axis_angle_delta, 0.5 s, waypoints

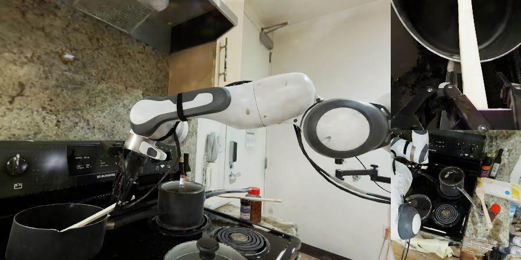R 823 76 92, 21 24 -95, 88 -46 8, 51. Camera 348 500 317, 46 -89 2, -89 -46 5

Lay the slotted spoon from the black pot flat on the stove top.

position: -0.3 0.0 -0.1; rotation: 0.10 -0.34 0.93 0.5; gripper: 0.0
